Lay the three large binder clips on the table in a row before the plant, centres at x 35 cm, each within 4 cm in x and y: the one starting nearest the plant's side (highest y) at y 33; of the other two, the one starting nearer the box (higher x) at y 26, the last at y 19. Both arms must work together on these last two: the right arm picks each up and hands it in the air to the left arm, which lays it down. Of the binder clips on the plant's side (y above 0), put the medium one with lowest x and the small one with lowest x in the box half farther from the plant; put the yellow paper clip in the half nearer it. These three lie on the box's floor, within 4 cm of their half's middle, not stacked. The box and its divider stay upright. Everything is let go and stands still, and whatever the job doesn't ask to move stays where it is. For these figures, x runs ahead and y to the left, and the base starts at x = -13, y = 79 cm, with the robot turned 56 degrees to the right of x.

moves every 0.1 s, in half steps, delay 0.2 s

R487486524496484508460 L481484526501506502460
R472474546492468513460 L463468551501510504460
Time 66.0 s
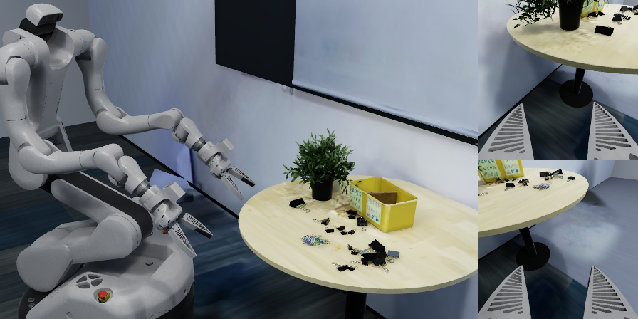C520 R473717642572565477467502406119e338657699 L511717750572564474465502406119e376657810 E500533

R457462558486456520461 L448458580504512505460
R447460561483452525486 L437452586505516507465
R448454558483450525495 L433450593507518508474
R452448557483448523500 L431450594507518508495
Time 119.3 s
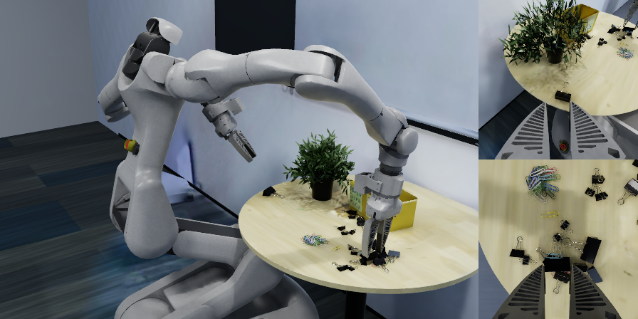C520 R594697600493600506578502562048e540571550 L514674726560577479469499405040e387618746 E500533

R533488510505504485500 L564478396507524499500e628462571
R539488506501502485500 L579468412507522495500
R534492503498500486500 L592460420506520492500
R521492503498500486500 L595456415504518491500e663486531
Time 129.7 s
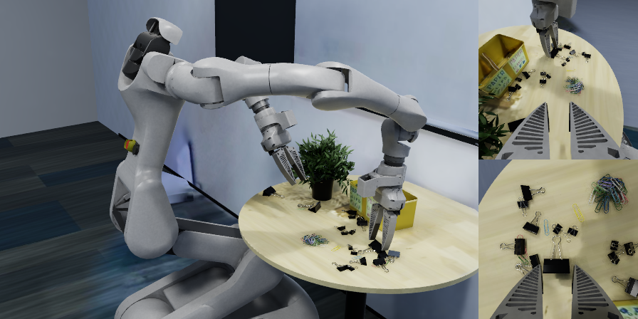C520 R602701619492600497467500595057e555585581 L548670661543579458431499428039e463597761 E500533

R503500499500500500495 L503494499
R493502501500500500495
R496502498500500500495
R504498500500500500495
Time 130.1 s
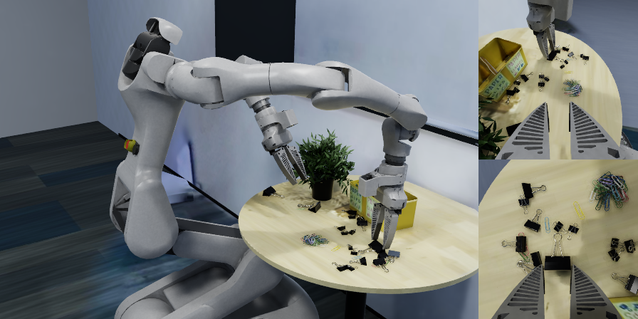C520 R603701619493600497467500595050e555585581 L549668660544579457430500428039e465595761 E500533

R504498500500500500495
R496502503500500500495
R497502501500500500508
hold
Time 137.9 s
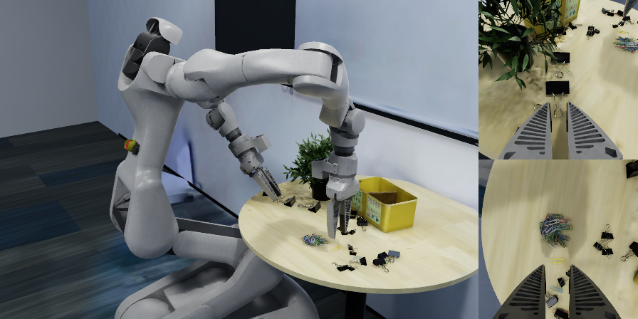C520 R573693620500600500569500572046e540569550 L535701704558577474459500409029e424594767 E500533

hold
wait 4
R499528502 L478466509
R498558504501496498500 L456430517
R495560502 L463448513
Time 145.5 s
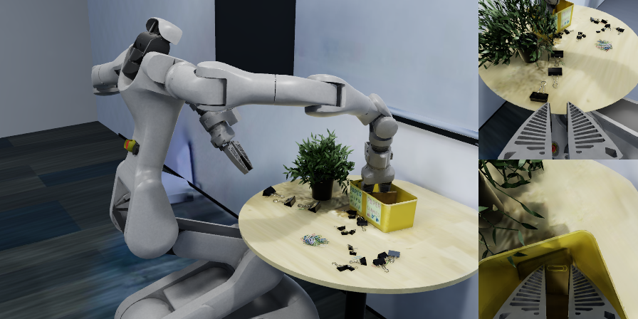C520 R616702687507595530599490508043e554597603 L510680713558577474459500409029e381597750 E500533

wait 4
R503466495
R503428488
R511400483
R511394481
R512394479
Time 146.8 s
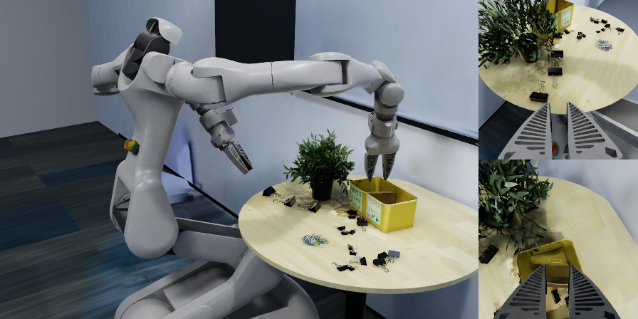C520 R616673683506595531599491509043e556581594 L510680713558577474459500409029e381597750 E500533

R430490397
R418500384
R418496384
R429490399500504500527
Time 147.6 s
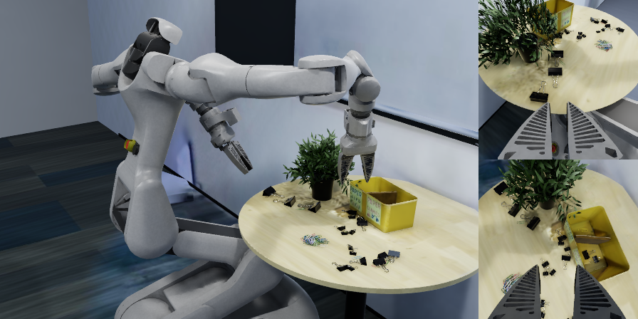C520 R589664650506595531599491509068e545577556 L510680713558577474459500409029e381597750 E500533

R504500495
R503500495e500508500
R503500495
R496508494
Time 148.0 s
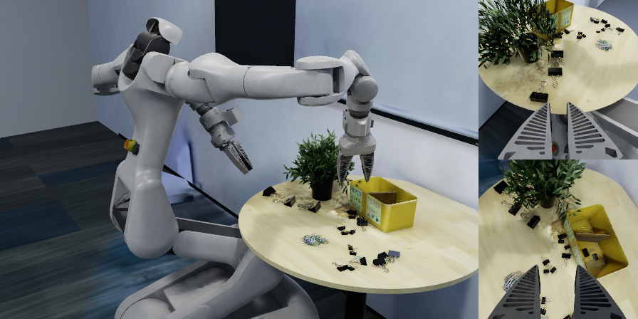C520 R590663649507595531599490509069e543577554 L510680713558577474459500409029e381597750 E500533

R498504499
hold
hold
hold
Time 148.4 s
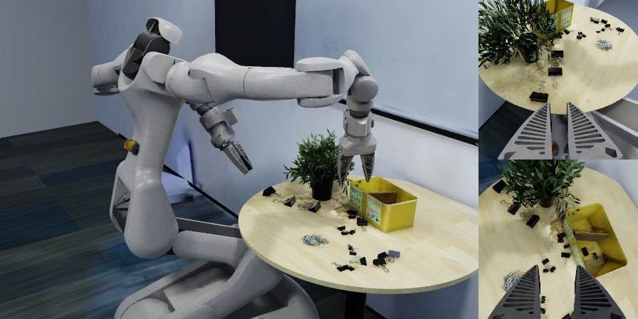C520 R589664649507595530599490508069e543578554 L510680713558577474459500409029e381597750 E500533

hold
hold
R498522463493490501495
R495546424484482501495
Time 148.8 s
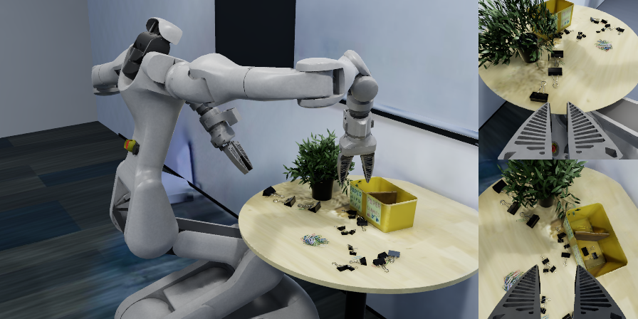C520 R589664649507595530599490508069e543578553 L510680713558577474459500409029e381597750 E500533

R489558404479476503495
R491562395477472502495
R492568394477474502495
R492572394479476501495
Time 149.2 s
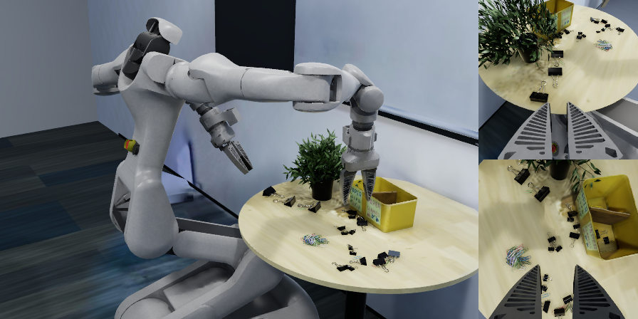C520 R588675632503598517597493523062e540580549 L510680713558577474459500409029e381597750 E500533

R493568405482480500495
R491564418486484502495
R493538454492490503495
R495514487498496504495
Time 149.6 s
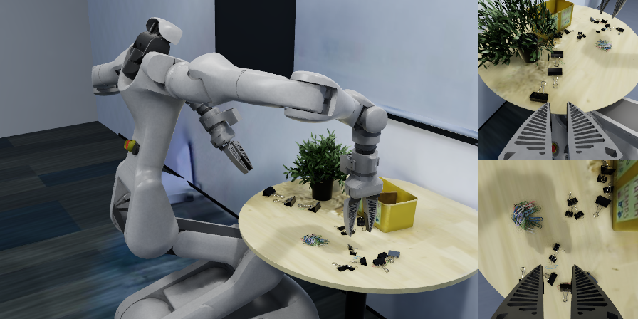C520 R587689611501600502592498538053e535584544 L510680713558577474459500409029e381597750 E500533

R500502500500498500495
R497502501500500500495
R497502501500500500495
R500502500500500500495
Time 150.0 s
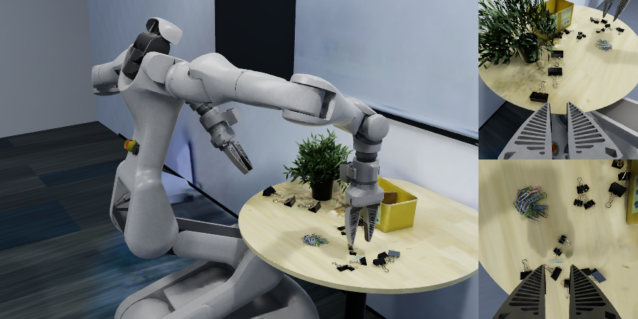C520 R586693607500600500591500541045e534585543 L510680713558577474459500409029e381597750 E500533

hold
hold
hold
hold
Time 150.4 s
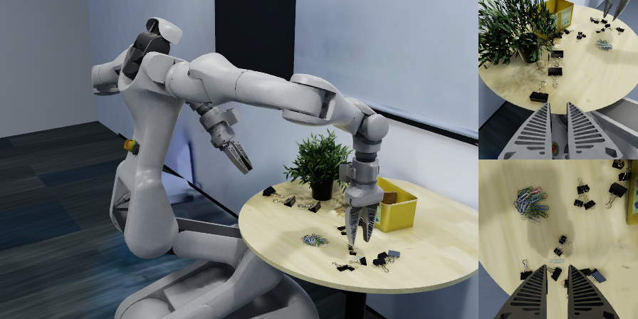C520 R586693607500600500591500541040e534585544 L510680713558577474459500409029e381597750 E500533

R496530503500496500500
R494558504500494500500
R490558502
R493546501
R496528500
R497514501
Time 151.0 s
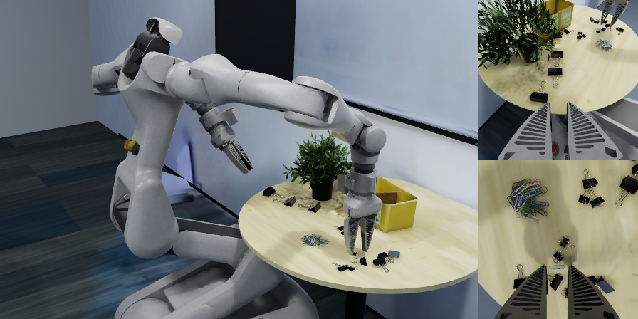C520 R586702607501600500590499543040e535587545 L510680713558577474459500409029e381597750 E500533

R499508502e508486506
R499506502e508484506
R500500500 B500500500
R500500500
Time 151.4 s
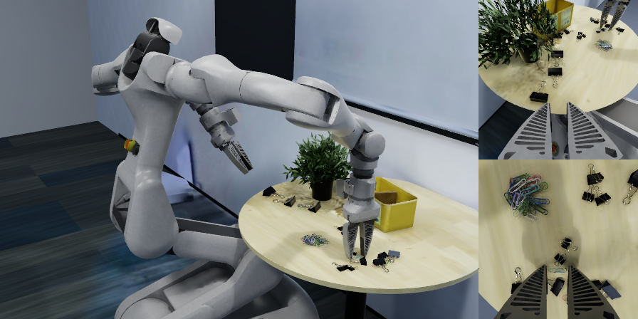C520 R585705607500600500590500543039e536587545 L510680713558577474459500409029e381597750 E500533

R495506497
hold
hold
hold
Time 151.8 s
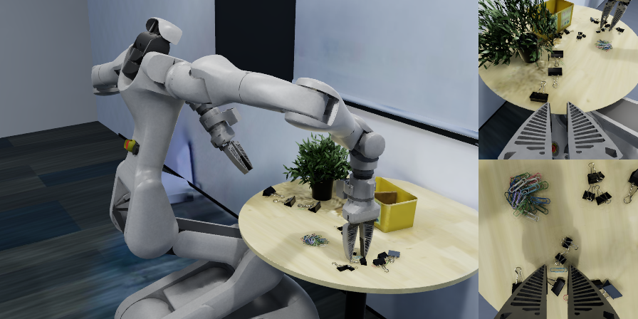C520 R585705607500600500590500543039e535587545 L510680713558577474459500409029e381597750 E500533

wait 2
R502502501
R502502501500500500495
R502502501500502500495
R504502502500502500495
R504500502500500500495
R504500500500500500495
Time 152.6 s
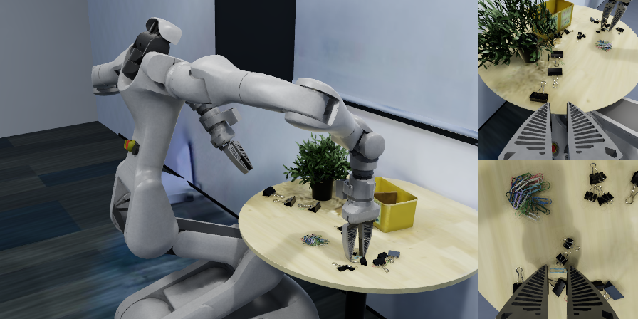C520 R585705607500600500590500543035e535588545 L510680713558577474459500409029e381597750 E500533

R503500499500500500495
R502500501500500500495
R502500501500500500495
R502500501500500500508
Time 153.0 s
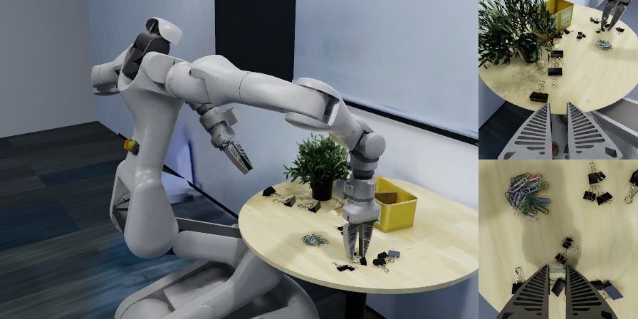C520 R585705607500600500590500543031e535588545 L510680713558577474459500409029e381597750 E500533

hold
hold
hold
R504494502
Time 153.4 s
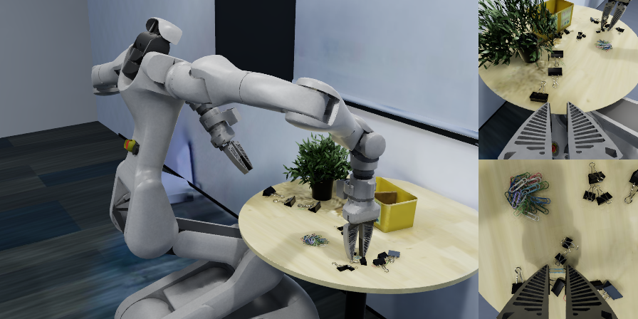C520 R585705607500600500590500543031e536587545 L510680713558577474459500409029e381597750 E500533

R508488502
R519490502
R529496505
R518502504
R503508499
R496506498499498502514e506490505
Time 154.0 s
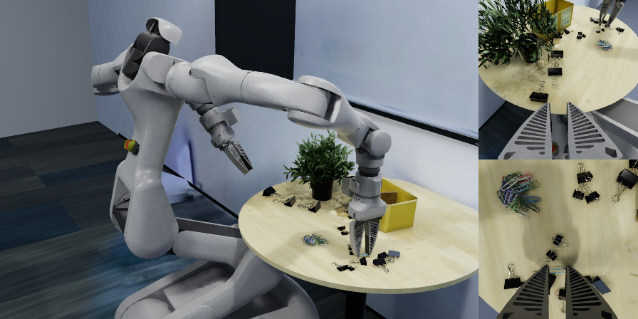C520 R590703607501600500590499543031e537587547 L510680713558577474459500409029e381597750 E500533

R498504499499500502507e506488505
R506496505
hold
hold
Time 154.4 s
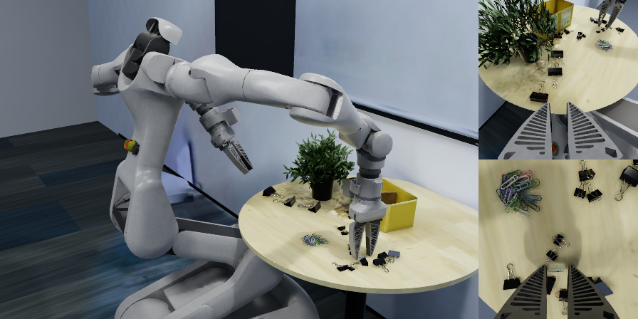C520 R590704607500600500590500543039e538586548 L510680713558577474459500409029e381597750 E500533

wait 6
R501470498
R503440499
R515406496501500498522
R523388494501500498522
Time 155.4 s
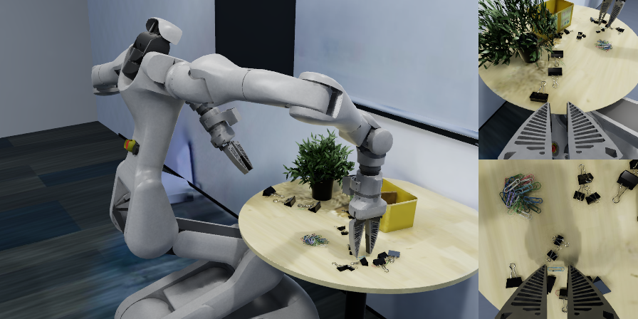C520 R589701608499600500590501543038e538584547 L510680713558577474459500409029e381597750 E500533

R527392495501500498512
R526402497e498458499
R519442498e500468500
R519468507
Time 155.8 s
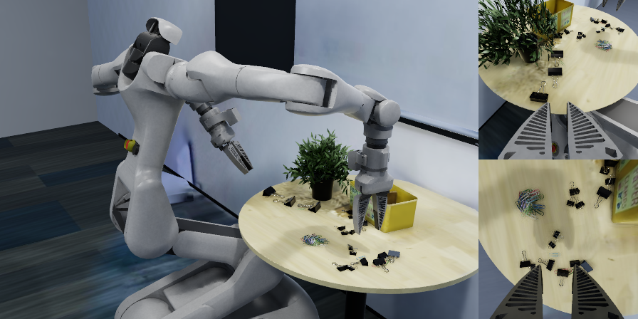C520 R592682606499600499590502543059e536580545 L510680713558577474459500409029e381597750 E500533

R503492504
hold
hold
hold
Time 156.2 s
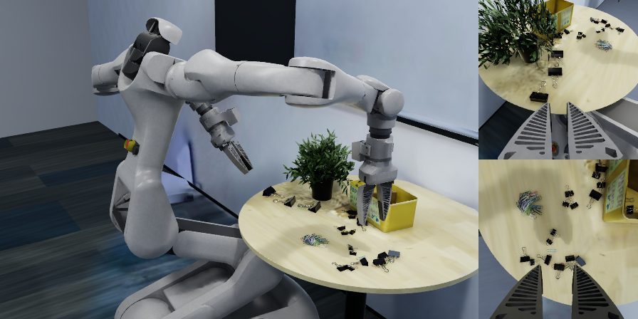C520 R594676606500600500590500543059e536576545 L510680713558577474459500409029e381597750 E500533

hold
hold
hold
hold
hold
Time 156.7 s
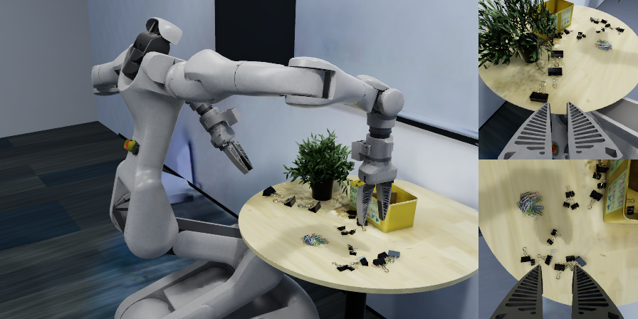C520 R594676606500600500590500543059e536576545 L510680713558577474459500409029e381597750 E500533

hold
hold
hold
hold
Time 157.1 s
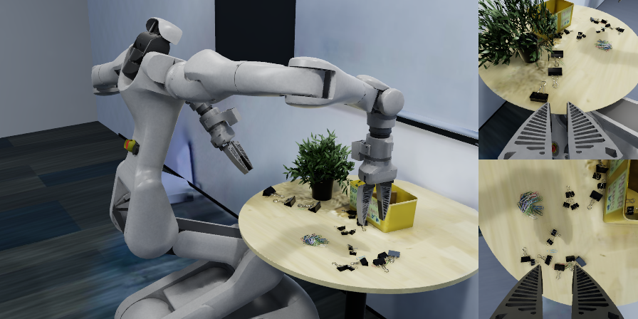C520 R594676606500600500590500543059e536576545 L510680713558577474459500409029e381597750 E500533

hold
hold
hold
hold
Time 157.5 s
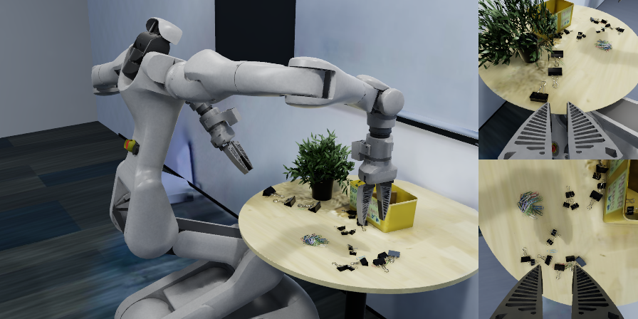C520 R594676606500600500590500543059e536576545 L510680713558577474459500409029e381597750 E500533

done
